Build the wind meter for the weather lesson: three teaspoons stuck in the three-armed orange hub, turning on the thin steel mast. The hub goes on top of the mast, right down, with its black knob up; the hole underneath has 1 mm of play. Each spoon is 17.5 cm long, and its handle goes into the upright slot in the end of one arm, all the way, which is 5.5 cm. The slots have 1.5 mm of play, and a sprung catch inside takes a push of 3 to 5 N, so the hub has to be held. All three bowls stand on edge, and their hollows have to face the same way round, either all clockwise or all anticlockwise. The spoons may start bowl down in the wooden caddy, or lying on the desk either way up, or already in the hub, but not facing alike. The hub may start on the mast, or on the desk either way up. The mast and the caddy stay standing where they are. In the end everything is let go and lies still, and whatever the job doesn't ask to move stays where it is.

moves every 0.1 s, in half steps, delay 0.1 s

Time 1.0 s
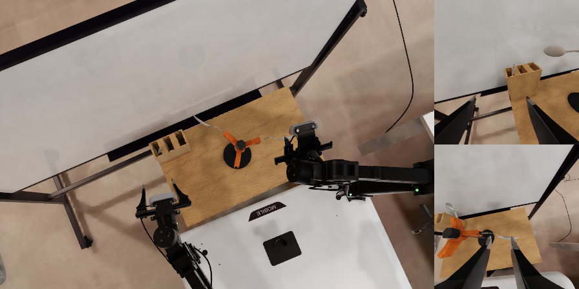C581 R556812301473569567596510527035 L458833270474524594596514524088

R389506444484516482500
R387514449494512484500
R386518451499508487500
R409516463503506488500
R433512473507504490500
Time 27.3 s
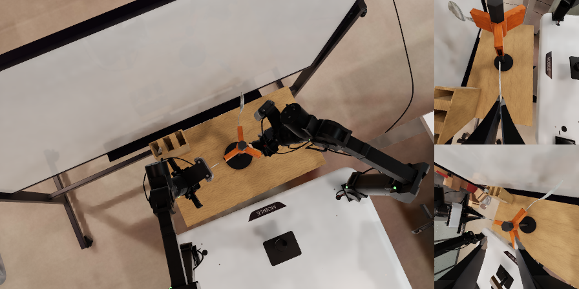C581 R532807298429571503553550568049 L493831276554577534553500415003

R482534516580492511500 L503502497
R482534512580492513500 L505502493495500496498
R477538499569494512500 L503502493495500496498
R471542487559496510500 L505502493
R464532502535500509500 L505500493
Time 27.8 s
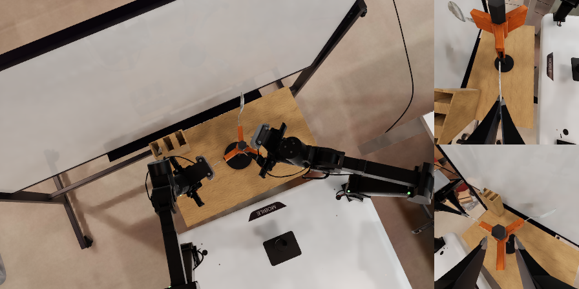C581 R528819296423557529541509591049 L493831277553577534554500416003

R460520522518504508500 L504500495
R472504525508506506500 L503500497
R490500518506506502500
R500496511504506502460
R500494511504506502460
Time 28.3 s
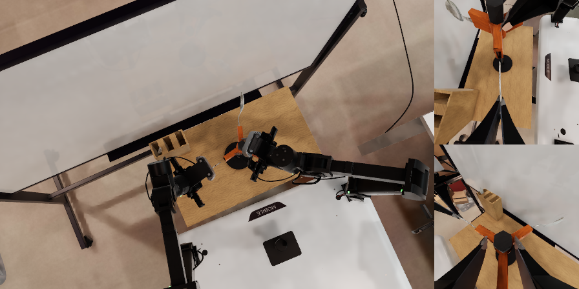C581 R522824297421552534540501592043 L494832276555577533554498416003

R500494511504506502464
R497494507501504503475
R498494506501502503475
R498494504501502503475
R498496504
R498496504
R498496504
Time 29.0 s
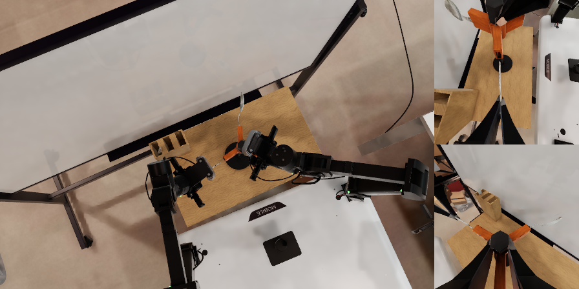C581 R522824298422551535541500591026 L494832276555577533554498416003

R499496502
hold
hold
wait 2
R502506501501500498490 L501500509503502503498
R504514500500500496490 L501500518506502507498
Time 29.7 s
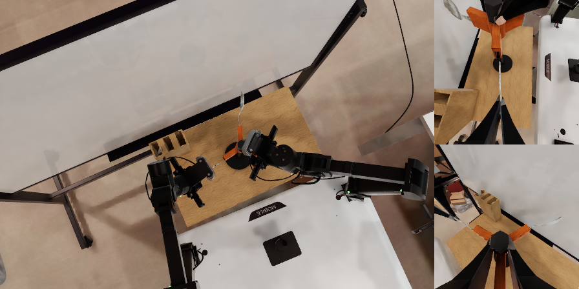C581 R522823298422551536542499591026 L494832276555577533554498416003

R504514500 L503500519506502507498
R504512500 L504498515504500506498
R504510500 L502498510
R503510499 L501498509
R503510499 L498498510
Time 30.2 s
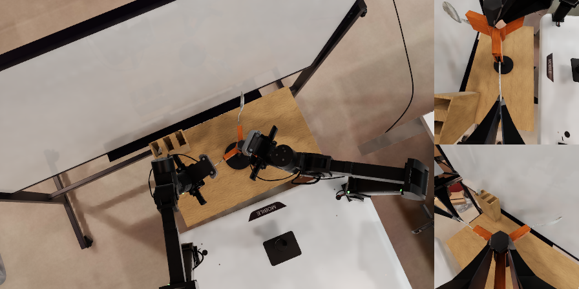C581 R522824298422551536542499591026 L495832278554577533552500415003

R504510500 L500498511
R504510500 L501498509
R504510500 L501498509
R504508500 L504498511
R504508500 L507498514
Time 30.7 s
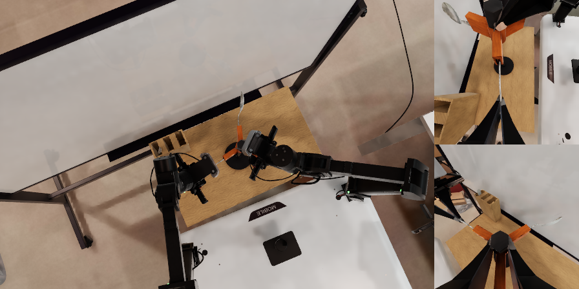C581 R522824298422551536542499591026 L496832279554578533552500415003

R504508500 L506496511
R503508499 L501496509
R503508499 L498498506
R503508499 L498498506
R503506499 L498498506
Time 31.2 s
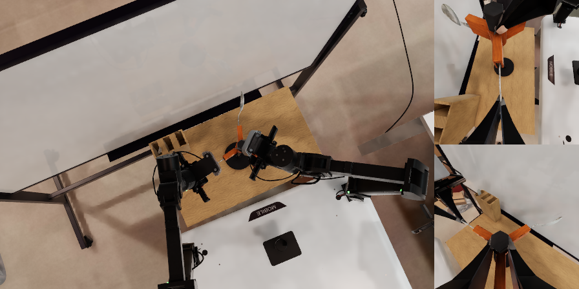C581 R522824298422551536542499591026 L498832280554578533552500415003

R503506499 L496498505
R503506499 L496498505
R503506499 L497498503
R503506499
R503506499
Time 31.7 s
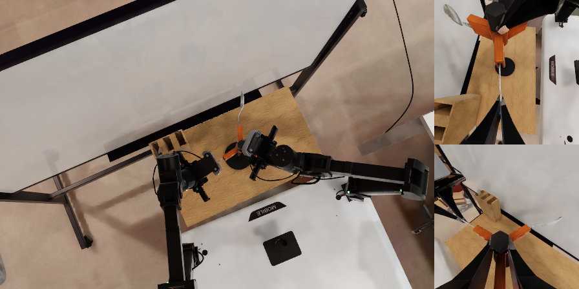C581 R522824298422551536542499591026 L497832281553578534553501415003

R503506499
R503506499
R503504499
R503504499
R501504498
R500504500
R500504500
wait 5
L513500506501498498498
R501504498 L526502511499496497498
R499502497 L530500517
R498502495498498499490 L527500518
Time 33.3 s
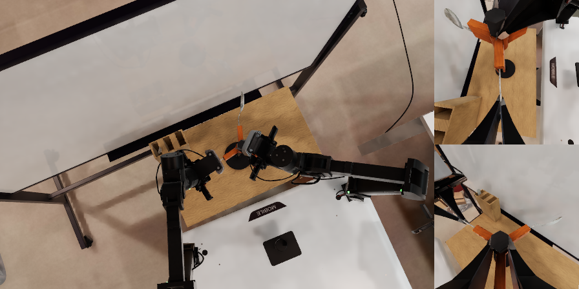C581 R522824298422551536542499591026 L500832282553578534553502415003

R496500494497496501490 L527500518499500497498
R495500491 L525500517
R495498491 L525498517
R493498491497496503490 L527496518502500494498
R493498491497494503490 L520496513
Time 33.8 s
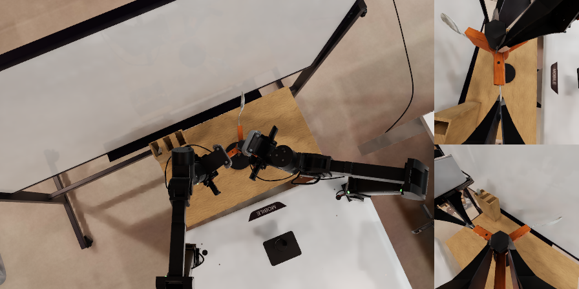C581 R522824298422551537542499591026 L505832286552578534554501416003

R490496487496492505490 L517492512504502495498
R488494482495492507490 L517490512505504493498
R488494482495492507490 L517490512505504493498
R490494483496492505490 L514490508504502495498
R490494483498492506490 L510490507504502495498
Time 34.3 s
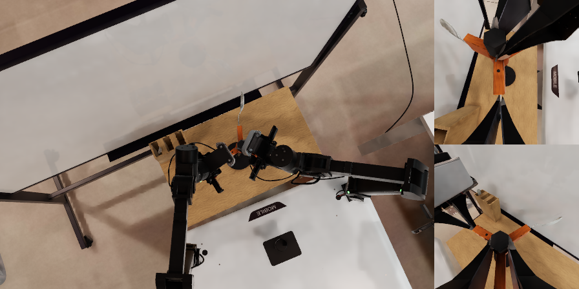C581 R522824298422551536542500591026 L507832287553578534553501415003

R492496488498494504490 L507494505502500496498
R497498492499494502490 L504496502
R500502496500496500490 L502498501499500497498
R502504501501498498490 L500500500
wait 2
R500502496
R500502496
hold
R500496500 L503500499500500500522
R497488501 L500500500500500500522
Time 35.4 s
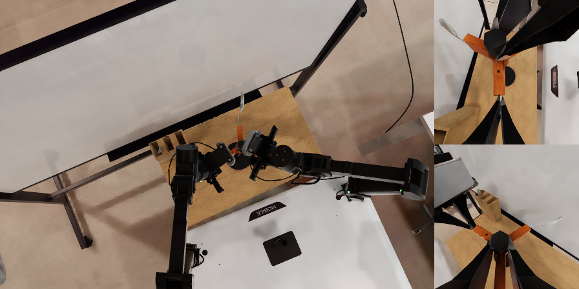C581 R522824298422551536542499591026 L507832287553578534553500415006

R497490501 L500500500500500500515
R497490503
R497490503501502503525 L485482489
R497490501501502503525 L472462479
R495488502500502504520 L455446474500482504500
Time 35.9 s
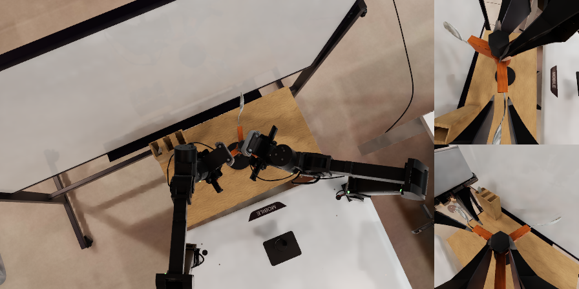C581 R523824298423554535541499591037 L506830287553577534554500416023

R493484501501502507500 L449446472501464507500
R506456496503502514500 L442456477501442509500
R525442487503502514500 L441466485501430509500
R543436475513488516500 L434476497501424509500
R550444469521476518500 L428480506502424510500
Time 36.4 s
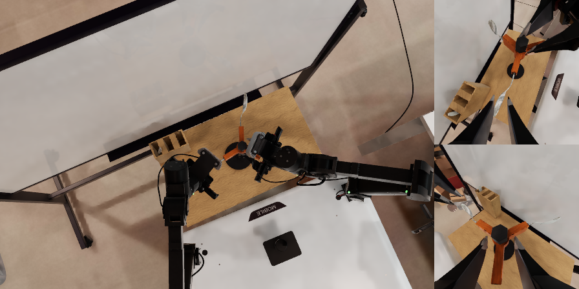C581 R527821296423553535540498592048 L494817282534578553579507439023

R541448465534462523500 L418492519502422510500
R528448464540454528500 L413504526504422511500
R521444466545450532481 L416522529504422511500
R521438466547448533481 L420536529504422511500
R522438464547446533489 L425544527507422509500
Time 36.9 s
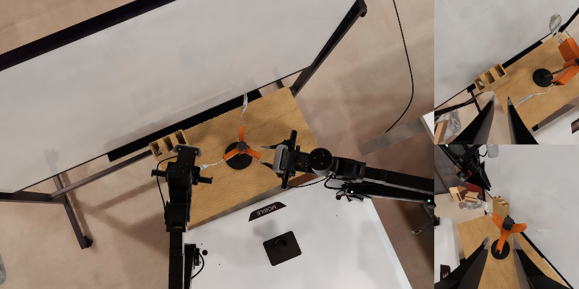C581 R538814289408533520514478597037 L477818286494578563599515492023

R524440460547446533500 L428546526509422510500
R527444457547446533500 L439536520509434510500
R529444458547446533500 L450528515509446510500
R525452463540454528500 L468512508506468507500
R521460467533464525500 L481502503504484506500
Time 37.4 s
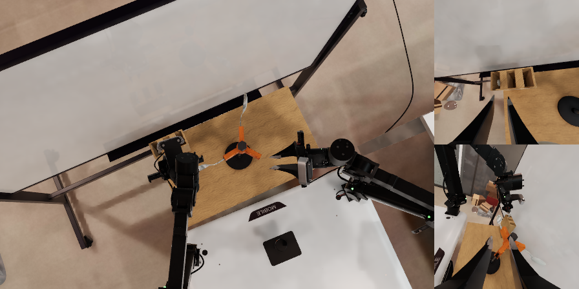C581 R544805282401512489485449584031 L465828291461575554591520537023

R511472481520480515500 L489496500502492505500
R505478489511490509500 L490496498502494505500
R500482496506496507500 L490498498500496504500
R500482496504498506500 L490498498500496504500
R501482498504498506500 L494498499
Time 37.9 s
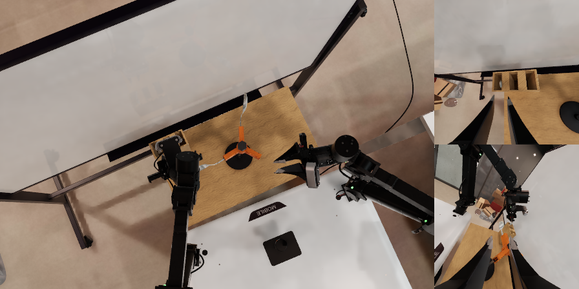C581 R545803280403507479479439577031 L464828291459574554589520541023

R501482498504498506500 L496500498
R501484498504498506500
R501490498
R501496498
hold
